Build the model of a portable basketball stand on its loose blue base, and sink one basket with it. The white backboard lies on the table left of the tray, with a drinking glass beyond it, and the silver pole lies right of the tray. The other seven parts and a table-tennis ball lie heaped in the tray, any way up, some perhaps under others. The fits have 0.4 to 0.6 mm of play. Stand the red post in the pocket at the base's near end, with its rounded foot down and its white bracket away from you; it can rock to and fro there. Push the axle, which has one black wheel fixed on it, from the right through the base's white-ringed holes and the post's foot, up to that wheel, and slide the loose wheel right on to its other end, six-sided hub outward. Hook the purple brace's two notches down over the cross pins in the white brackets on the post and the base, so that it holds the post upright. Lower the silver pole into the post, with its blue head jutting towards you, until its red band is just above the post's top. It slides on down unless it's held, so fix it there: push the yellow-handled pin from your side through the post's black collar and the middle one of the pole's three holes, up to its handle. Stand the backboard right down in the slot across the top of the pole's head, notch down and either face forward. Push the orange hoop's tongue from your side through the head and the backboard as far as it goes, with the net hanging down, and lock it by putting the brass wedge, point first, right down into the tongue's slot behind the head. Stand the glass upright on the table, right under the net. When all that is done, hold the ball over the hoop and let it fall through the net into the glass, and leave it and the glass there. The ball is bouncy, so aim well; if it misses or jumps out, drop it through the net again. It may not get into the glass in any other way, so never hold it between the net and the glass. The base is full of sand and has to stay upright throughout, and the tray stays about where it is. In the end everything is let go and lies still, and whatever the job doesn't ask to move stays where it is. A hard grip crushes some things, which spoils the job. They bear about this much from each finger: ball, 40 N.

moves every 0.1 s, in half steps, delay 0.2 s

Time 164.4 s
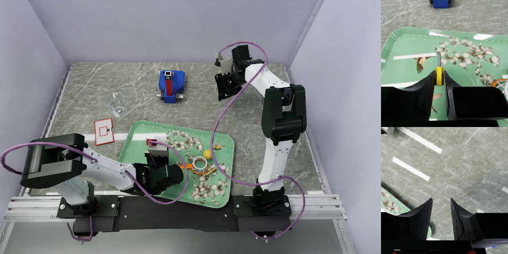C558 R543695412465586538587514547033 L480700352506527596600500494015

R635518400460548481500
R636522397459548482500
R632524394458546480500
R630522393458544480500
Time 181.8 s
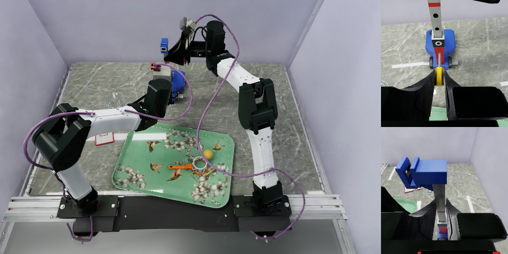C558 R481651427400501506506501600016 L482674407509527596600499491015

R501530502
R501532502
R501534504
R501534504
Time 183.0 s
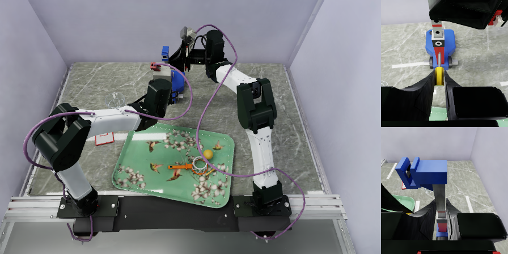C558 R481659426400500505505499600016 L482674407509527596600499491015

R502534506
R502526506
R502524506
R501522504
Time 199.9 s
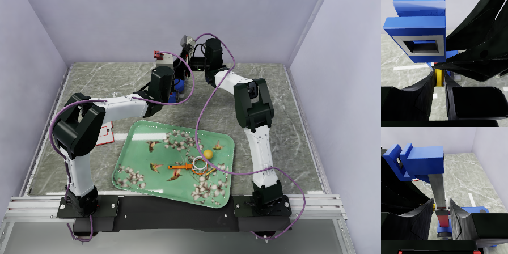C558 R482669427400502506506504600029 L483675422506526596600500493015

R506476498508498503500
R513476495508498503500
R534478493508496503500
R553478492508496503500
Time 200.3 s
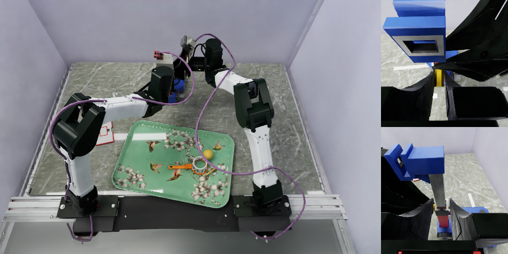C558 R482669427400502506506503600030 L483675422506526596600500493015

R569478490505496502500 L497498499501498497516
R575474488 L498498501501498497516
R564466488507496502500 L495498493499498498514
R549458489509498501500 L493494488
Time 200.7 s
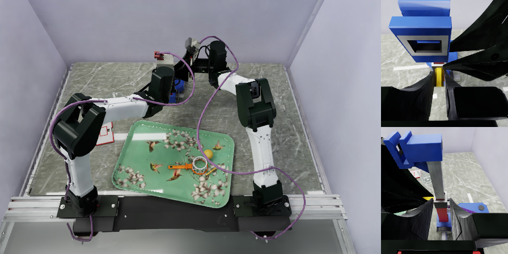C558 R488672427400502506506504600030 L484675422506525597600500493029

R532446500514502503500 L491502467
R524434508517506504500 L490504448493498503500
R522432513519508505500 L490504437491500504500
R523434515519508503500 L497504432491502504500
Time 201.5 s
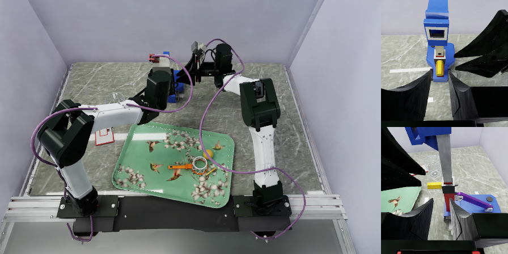C558 R492674424400502501501509600030 L483667414506519598600495494030

R504476511512504502500 L495542481485502510500
R495496509507504502500 L495540481485502510500
R495504509 L497538482485502510500
R494504507 L497538482485502512500
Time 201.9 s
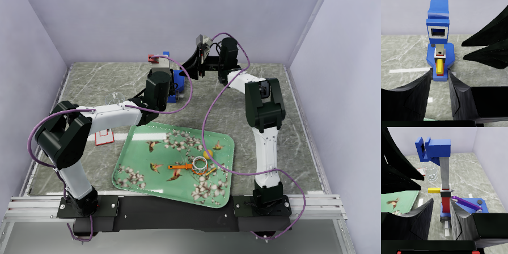C558 R495666425400501504504502600030 L483667413506519598600495495030

R496508506 L495536483487502511500
R495508504 L494530485488502509500
R497510503 L494520491492500507500
R497510503 L497508497
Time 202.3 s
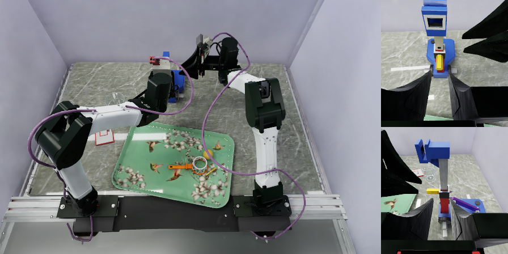C558 R495666425400500505505500600030 L483670412506523597600497494030

R499510503
R499510503 L501494502
R501510502 L503492501
R501510502 L503492503
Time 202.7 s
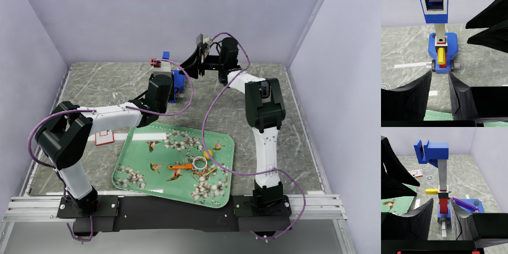C558 R495665426400500505505500600030 L482673410506526596600500494030

R501510502 L503492503
R498508501 L501492504
R497504499 L501494504
L503492503
L503492503
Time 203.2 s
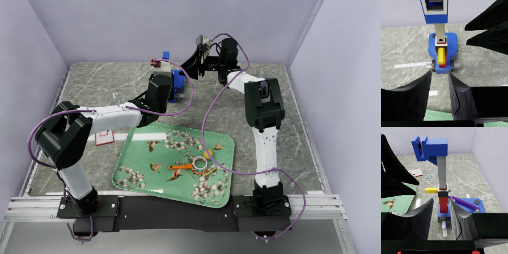C558 R495667426400500505505501600030 L482673410506526596600500494030

L503494503
L488508492493500503540
L473524481481500507540
L439540460465496514540
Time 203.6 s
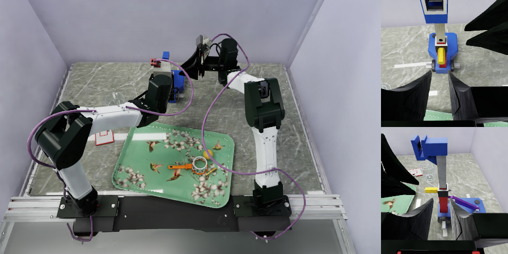C558 R495667426400500505505501600030 L482673410506526596600500494035

L410554441453494518518
L384566423443492520513
L364578412435490519500
L360596400427490516500
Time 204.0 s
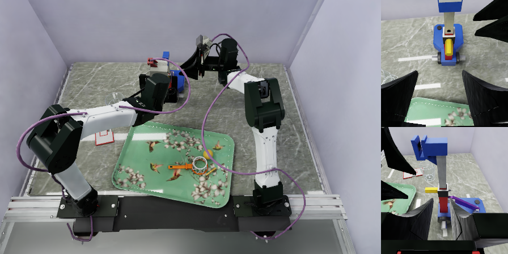C558 R495667426400500505505501600030 L474672405502538592600504496085

L361606393423490513500
L365614392421490507500
L371614390419488502500
L375612395421486495500
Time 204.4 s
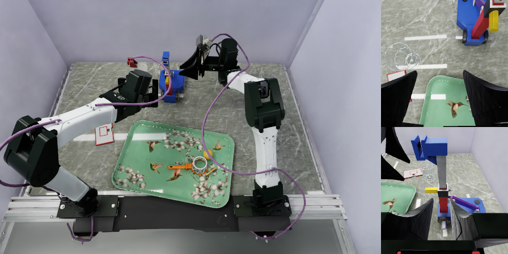C558 R495667426400500505505501600030 L456677396494557582600508501085

L379608395421486490500
L384606395424484482500
L390602395427484479500
L406600408437484477500
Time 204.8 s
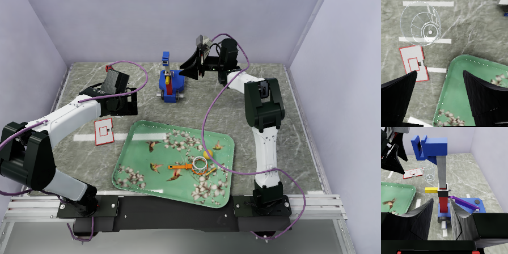C558 R495667426400500505505501600030 L433689385488581557599506512085

L419602420446486476500
L447606437456492481500
L467606449462496485500
L490588459471502488500
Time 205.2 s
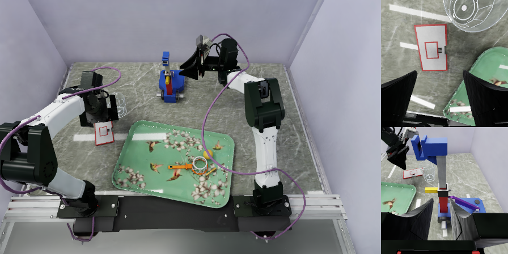C558 R495667426400500505505501600030 L417699378489592538597501525085

L498570468479504491500
L501550474484504491500
L501540474484502493500
L501536474485502495500
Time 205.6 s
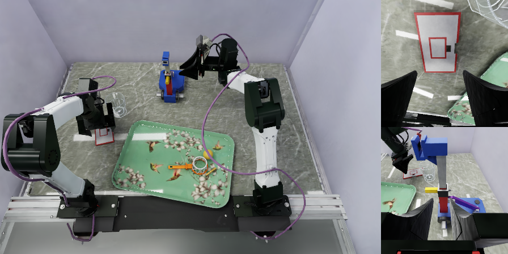C558 R495667426400500505505501600030 L415706375491595531597501525085

L500534472485502495500
L500534472485502495500
L502534471485502495500
L500530472485502495500
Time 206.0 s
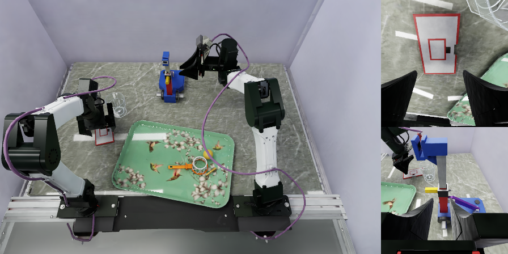C558 R495667426400500505505501600030 L415707376492595532597500525085

L501520480490502495500
L501506491
L502500495
L502500495
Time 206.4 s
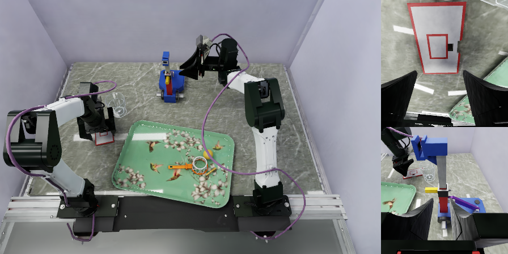C558 R495667426400500505505501600030 L415711373494596526597499524085

L500500496
L500500496
L500500496
hold
hold
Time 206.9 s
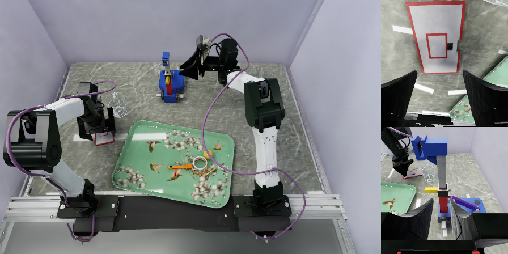C558 R495667426400500505505501600030 L415711373495596526597499523085

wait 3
L500500504
L498502507
L498506512503498501500
L498510516
L498514518
L497516520
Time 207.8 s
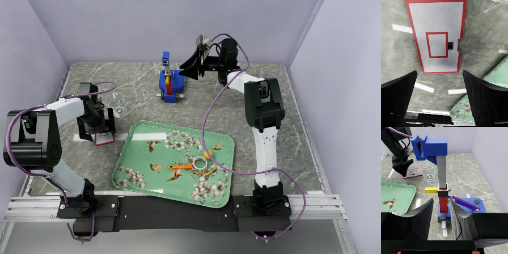C558 R495667426400500505505501600030 L415711372495597525597499524085

L498514518
L498514516507498502500
L498514512
L499514509504498500500
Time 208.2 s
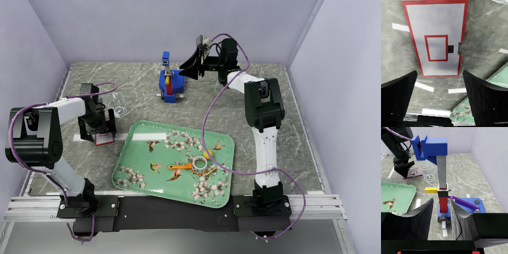C558 R495667426400500505505501600030 L415714373495597524597499524085

L500512511
L500510511
L498506512
L498504512
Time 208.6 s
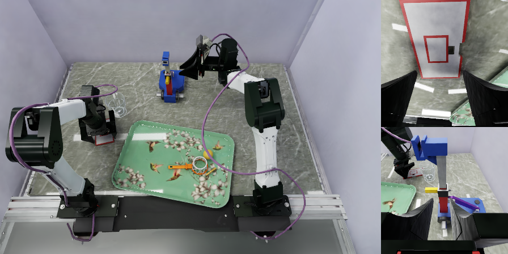C558 R495667426400500505505501600030 L415715372495597524597499524085

L499502513
L499502513
L498502512
L500502511
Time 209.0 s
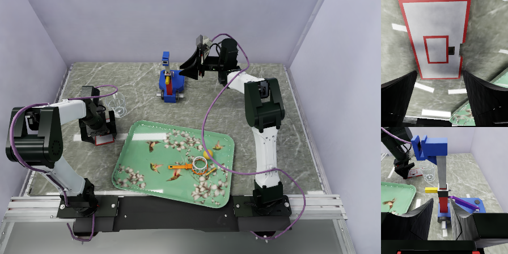C558 R495667426400500505505501600030 L415716372495597524597499524085

L499500509
L500500504
L500500504
L500500504
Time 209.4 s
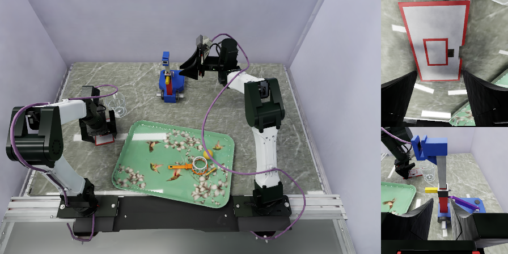C558 R495667426400500505505501600030 L415716373495597525597499524085

L500500504
L500500504
L500500504
L500500504
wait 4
L501500502500500500476
L501500502500500500476
L500500500498500501483
L502500499498500501487
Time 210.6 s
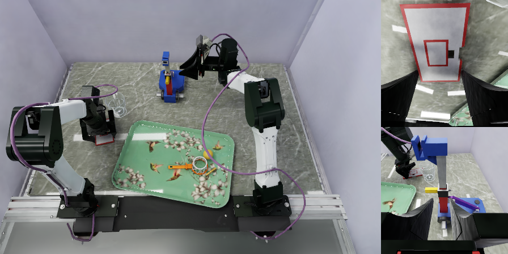C558 R495667426400500505505501600030 L415716374494596526597499524075

L502500499498500501487
L502500499498500501487
L502496495496500500490
L502492488493502498490
L503476486491502499490
L503460481489500500490
L500438485492500501490
L502422493497500499490
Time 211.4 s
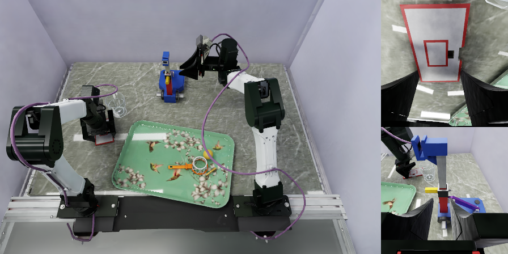C558 R495667426400500505505501600030 L415716373494597525597499524076

L502420499502502499490
L503424501506502500490
L501442497
L501458491
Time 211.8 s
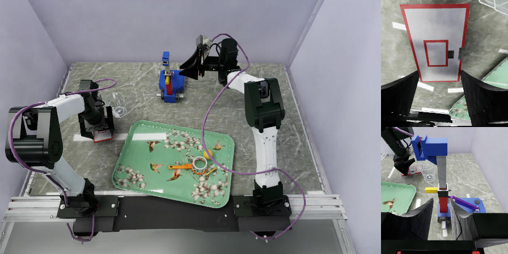C558 R495667426400500505505501600030 L415708375494597524597500524076

L500468489
L501468491
L500468496
L500468496
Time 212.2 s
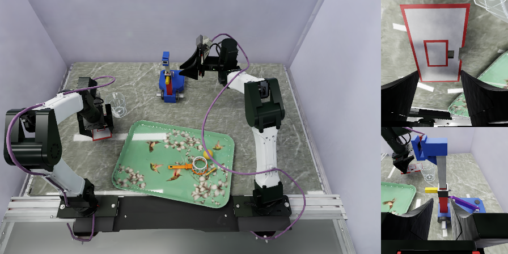C558 R495667426400500505505501600030 L415707374494597524597500524076

L499470498
L500480500
L501492497
L500502496
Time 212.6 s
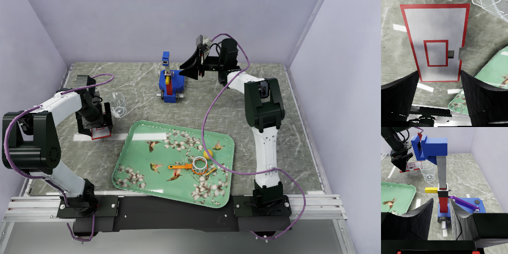C558 R495667426400500505505501600030 L415703374494596526597499524076

L500506496
L500504500
L500504500
L500504500
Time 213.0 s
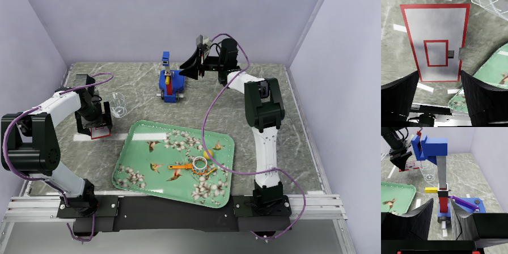C558 R495667426400500505505501600030 L415702374494597526597499524076

L500504500
L500504500
L500504500
L500504500
L500504500
R507494497497504497500 L497496499504502499490
R514490492496510495500 L497488499510506498490
R530468473494518490500 L490464487521510505490
R544450455494526485500 L482444477532514509490
R554438436496528484500 L484418464542518524490
R558436430498526484500 L483404462547520537490
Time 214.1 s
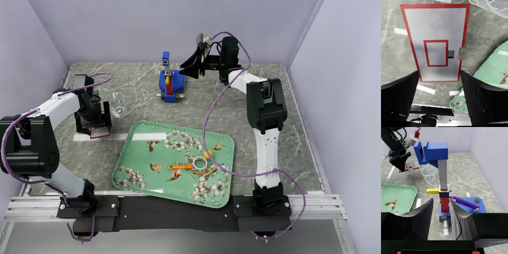C558 R496663424400502509509502600030 L415700373495595530598499521076

R552460447497522486500 L498396473548528552490
R544488465496518489500 L514394486548532561490
R530528488490512491500 L531394507547536565490
R521554498484508491500 L537398524547536565490
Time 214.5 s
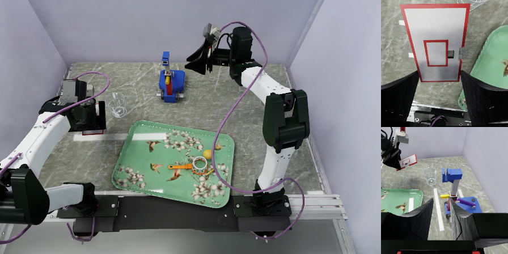C558 R502644413402505519519495598030 L415684368488582556599509509076

R515560505484506493500 L544398547548538563490
R513554506487506494500 L552390568553538559490
R513550506490504495500 L561386584556538555490
R513546506490504495500 L570380595560538554490
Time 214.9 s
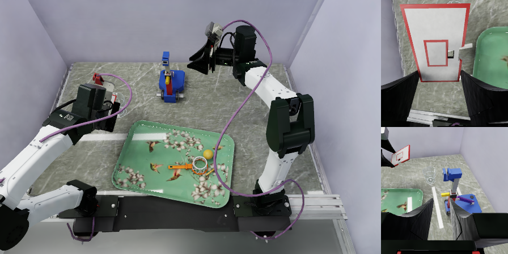C558 R504643412403508522522496597030 L426669371486562577590540485076

R510538505492502497500 L576380601558536555490
R506526504 L581380603557536553490
R501518504 L583382601557534553490
R499512503 L583380596559534552490
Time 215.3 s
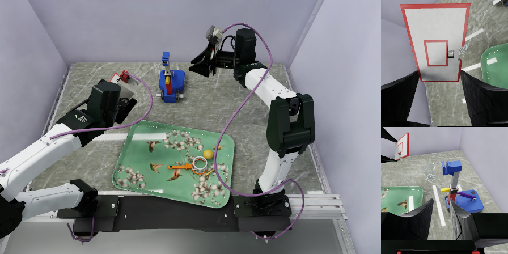C558 R505647412403510524524499597030 L437660381492544590574563476076

R497510503 L582380588558530550490
R497508503 L582382582555530547490
R499506503 L584388577552530544490
L584392572548532541490
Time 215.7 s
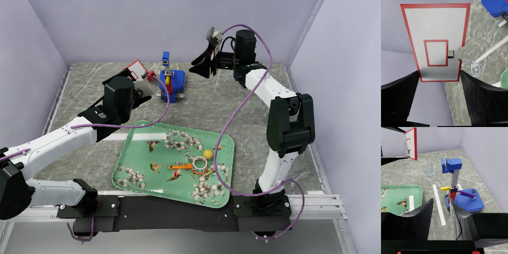C558 R506649412403511524524499597030 L450650396501524597544587478076

L589396568544536541490
R499496498 L595402566539538540490
R499496498 L594404569537540535490
R499496498 L592408569536540531490
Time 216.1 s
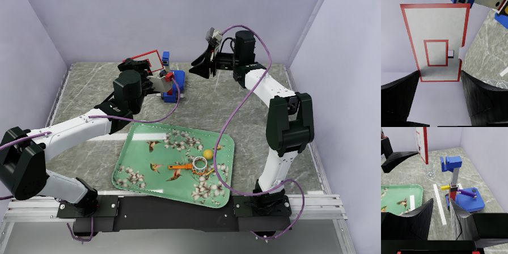C558 R506650412403511524524500597030 L459644405511513599521597485076

R499496498 L571426560530532521490
R499496498 L553440552527524513490
R499496498 L532468533521516505490
R499496498 L519486521517510500490
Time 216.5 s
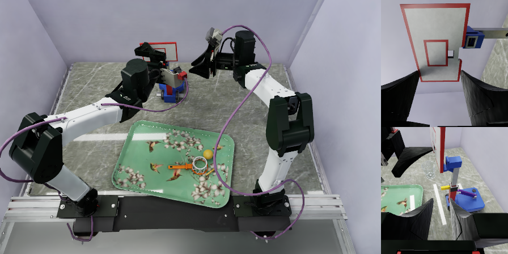C558 R506650412403511524524500597030 L472636416528506596501600494076

R499496498 L511494511513506495490
R499496498 L505498507510504494490
R499496498 L501500504509502494490
L499502503507502495490
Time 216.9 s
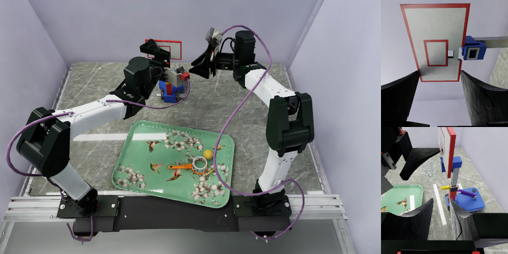C558 R506649412403511524524500597030 L475636418531503595498600497076

L499502503505502496490
L499500503504502494490
L497500503504502494490
L497500503504500494490
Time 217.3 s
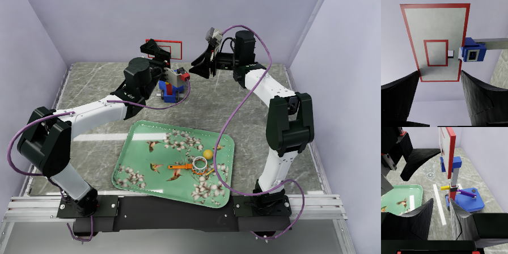C558 R506649412403511524524500597030 L475637418532502595498600498076

L499500503504500494490
hold
hold
hold
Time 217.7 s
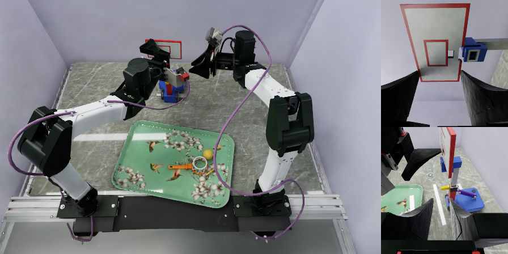C558 R506649412403511524524500597030 L475637419532501595499600500076

hold
hold
hold
hold
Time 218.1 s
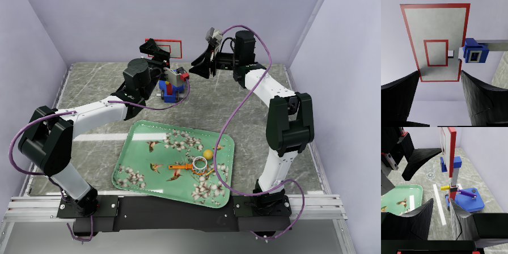C558 R506649412403511524524500597030 L475636419532499595500600501076

L500506500
L498508501499500503490
L498510501
L500510500
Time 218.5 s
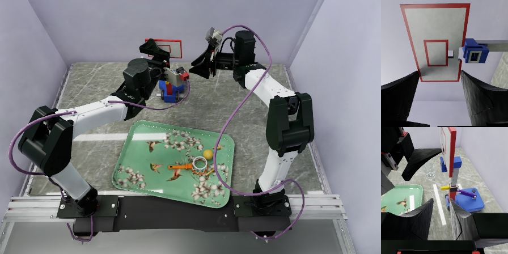C558 R506649412403511524524500597030 L475636419532499595501600500076

L498508501
L498506501
L498506501
L500504500
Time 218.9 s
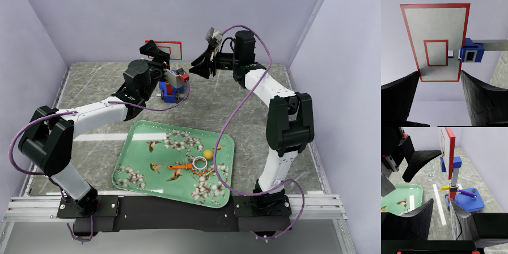C558 R506649412403511524524500597030 L475638418532500595500600500076

L500506500
L501506502
L501506502
L501506502
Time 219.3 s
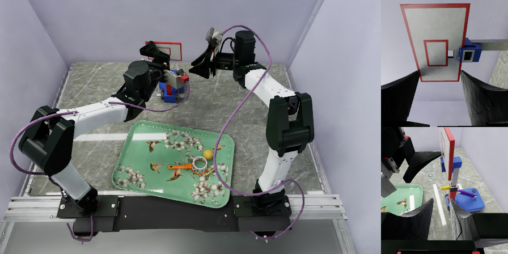C558 R506649412403511523524500597030 L475639418532500595500600500076

L500506500
L500506500
L500506500
L500504500
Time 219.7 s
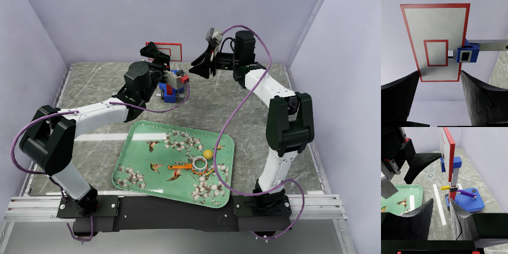C558 R506649412403511523523500597030 L475640418532500595500600500076

hold
hold
hold
hold
